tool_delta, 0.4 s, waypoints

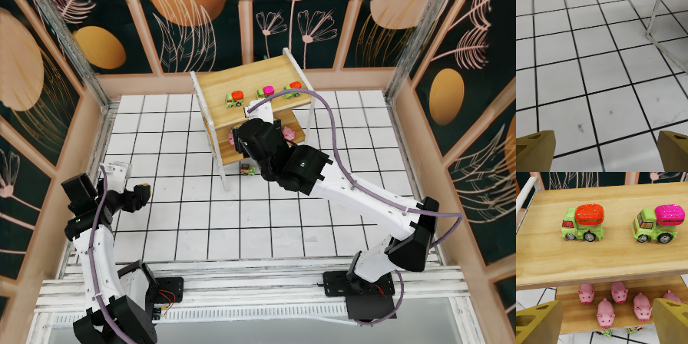R -12 610 490, -23 39 89, 97 0 25, 59. L -358 794 428, 20 58 79, 97 -2 -23, 67. Camera 967, 0 86 51, 100 0 0

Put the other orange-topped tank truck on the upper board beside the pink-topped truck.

R383629462502487500499 L500500500500500500501
